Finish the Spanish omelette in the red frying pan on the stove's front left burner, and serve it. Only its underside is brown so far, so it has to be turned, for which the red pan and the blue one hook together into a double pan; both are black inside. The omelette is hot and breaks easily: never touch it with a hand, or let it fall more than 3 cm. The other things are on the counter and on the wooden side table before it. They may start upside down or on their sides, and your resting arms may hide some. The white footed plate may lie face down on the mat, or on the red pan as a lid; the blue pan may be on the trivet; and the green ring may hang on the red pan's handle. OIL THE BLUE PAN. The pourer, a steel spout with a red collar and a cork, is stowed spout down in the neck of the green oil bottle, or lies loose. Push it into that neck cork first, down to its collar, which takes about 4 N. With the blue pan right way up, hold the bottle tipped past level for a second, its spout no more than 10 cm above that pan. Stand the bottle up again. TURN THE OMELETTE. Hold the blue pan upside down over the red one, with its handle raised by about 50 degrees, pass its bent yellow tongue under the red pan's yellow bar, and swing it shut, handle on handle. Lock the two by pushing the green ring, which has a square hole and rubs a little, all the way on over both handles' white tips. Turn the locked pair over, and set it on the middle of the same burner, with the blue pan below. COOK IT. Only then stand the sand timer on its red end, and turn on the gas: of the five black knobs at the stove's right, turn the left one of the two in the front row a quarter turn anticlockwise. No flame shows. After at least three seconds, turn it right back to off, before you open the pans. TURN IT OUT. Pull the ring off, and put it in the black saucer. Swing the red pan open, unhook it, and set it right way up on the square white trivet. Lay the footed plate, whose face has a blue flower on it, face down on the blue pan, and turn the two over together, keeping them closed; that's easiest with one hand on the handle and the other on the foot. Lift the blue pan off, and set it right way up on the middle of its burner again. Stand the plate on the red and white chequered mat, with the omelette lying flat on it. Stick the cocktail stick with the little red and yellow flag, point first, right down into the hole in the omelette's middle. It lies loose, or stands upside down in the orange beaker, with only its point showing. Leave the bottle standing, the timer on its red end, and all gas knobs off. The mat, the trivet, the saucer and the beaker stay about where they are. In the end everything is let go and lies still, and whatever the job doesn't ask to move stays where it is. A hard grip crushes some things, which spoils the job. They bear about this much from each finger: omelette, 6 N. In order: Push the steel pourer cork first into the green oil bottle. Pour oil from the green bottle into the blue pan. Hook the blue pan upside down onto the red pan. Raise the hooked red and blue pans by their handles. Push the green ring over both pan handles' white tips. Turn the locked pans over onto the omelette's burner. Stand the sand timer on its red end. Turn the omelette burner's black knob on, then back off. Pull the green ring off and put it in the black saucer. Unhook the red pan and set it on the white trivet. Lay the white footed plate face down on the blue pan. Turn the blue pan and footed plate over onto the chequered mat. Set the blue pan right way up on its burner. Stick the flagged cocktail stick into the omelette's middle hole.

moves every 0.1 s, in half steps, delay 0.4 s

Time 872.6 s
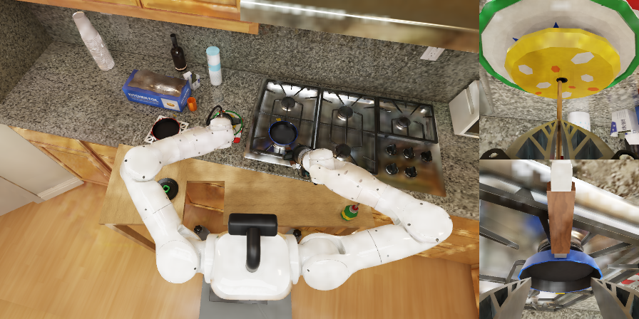C562 R552753398488575564402500481050e617680296 L477754443497566575400501496003e422677338

L500512503
L497514500
L498514497
L498514497
L498514497
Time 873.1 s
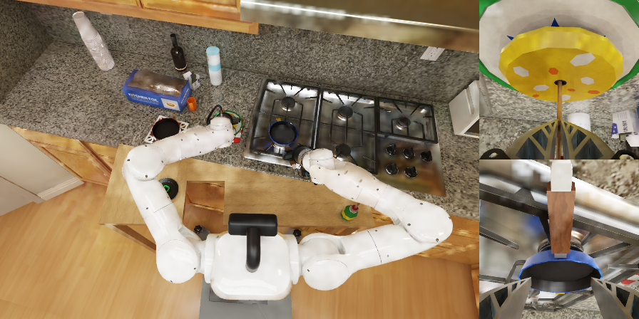C562 R552753398488575564402500481050e617680296 L477755445497566575400501496003e423678339

L498514497
L496514495
L498514494
L498514494
L498514494
L498514494
L498514494
L498514494
L498514494
L498514494
L498508497
L499504498
L499500498
L500498497
L500494500
L500492503
L500492503
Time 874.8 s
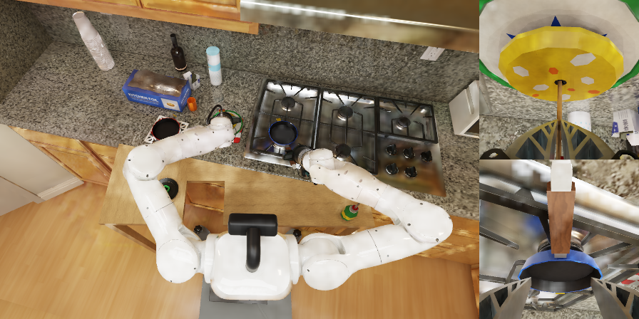C562 R552753398488575564402500481050e617680296 L477756445497566575400501496003e423679340

L500492503
L500492503
L500492503
L500492503
L501494502
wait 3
L500502500
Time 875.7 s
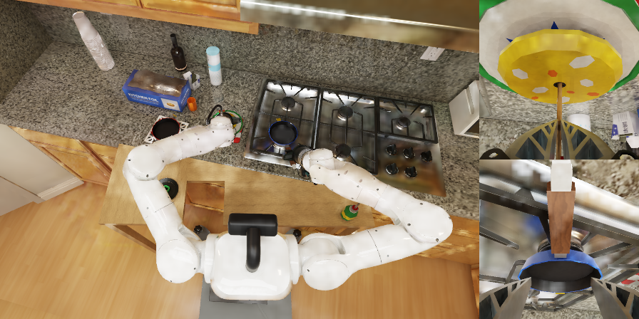C562 R552753398488575564402500481050e617680296 L477755445497567575400500496003e423678340

L500506500
L500510500
L499512498
L500512497
L500512497
L500512497
L499512496
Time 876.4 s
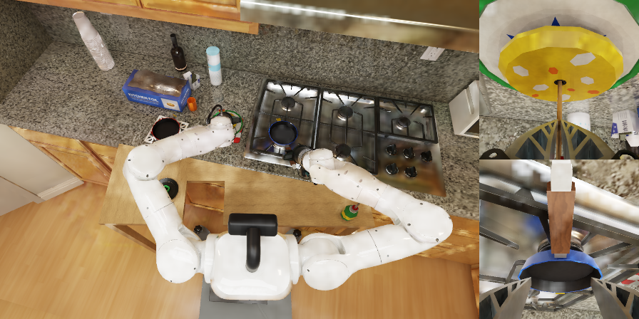C562 R552753398488575564402500481050e617680296 L477755445497566575400501496003e423678340

L500506497
L500506497
L500504497
hold
hold
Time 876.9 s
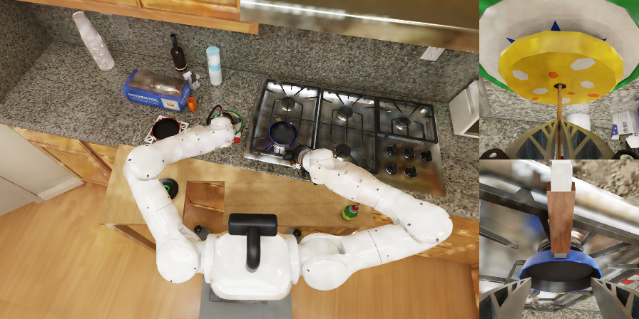C562 R552753398488575564402500481050e617680296 L477756445497566575400501496003e423679340

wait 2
L500506500
L500512500
L498514501
L500512500
L500506500
L500506500
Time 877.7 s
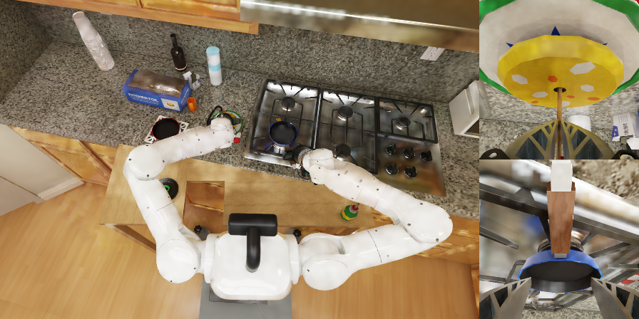C562 R552753398488575564402500481050e617680296 L477758445497566575400501496003e423679340

L499506498
L499506498
L499506498
L499506498
L499506498
L499506498
L499506498
L499506498
L499506498
L499506498
L499506498
L499506498498500501524
L499506498498500501524
L500500500500498500516
L501492502
L501494502
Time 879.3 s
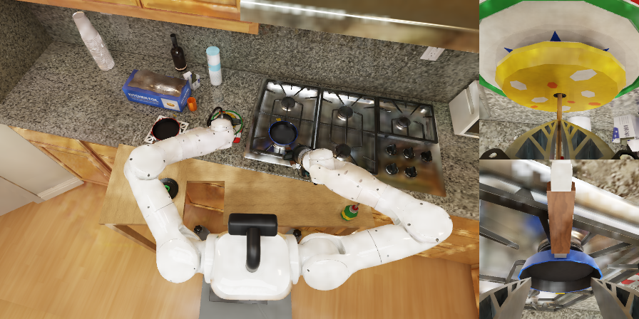C562 R552753398488575564402500481050e617680296 L477759445497566575400500496009e424680340

L501496502
L501496502
L501478482
L500460460
L505446444
L509444436
L511452444
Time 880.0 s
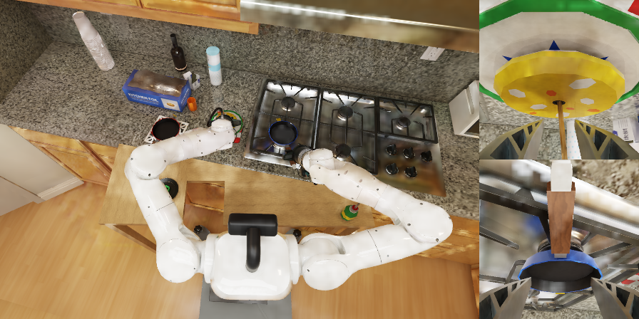C562 R552753398488575564402500481050e617680296 L476758443496567574400500495025e423679339

L508462454
L504480475
L504492492
hold
hold
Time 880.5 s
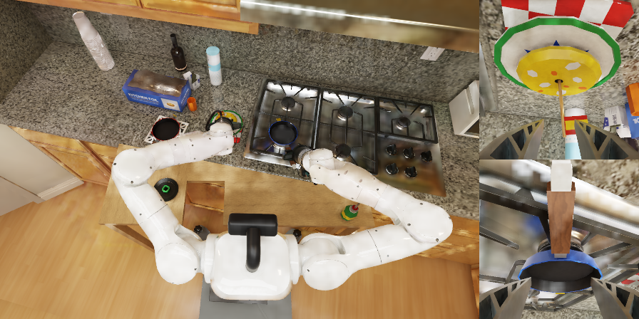C562 R552753398488575564402500481050e617680296 L477746430496567575400500495025e418673333

hold
hold
hold
hold
hold
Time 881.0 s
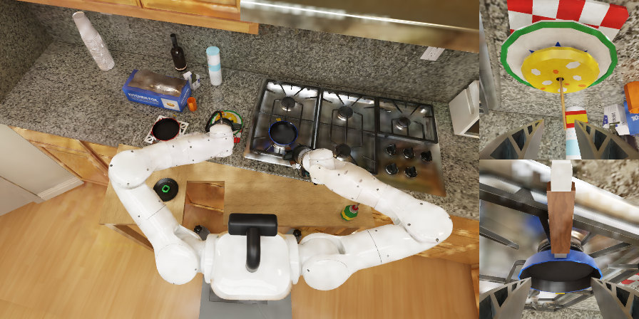C562 R552753398488575564402500481050e617680296 L477745429497566575400500495025e417672332

hold
hold
hold
hold
hold
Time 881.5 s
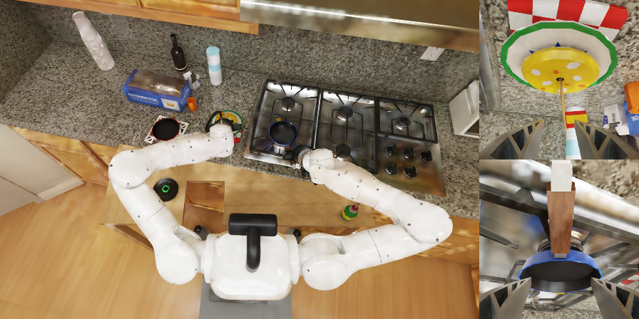C562 R552753398488575564402500481050e617680296 L477745429497566575400500495025e417672332

done
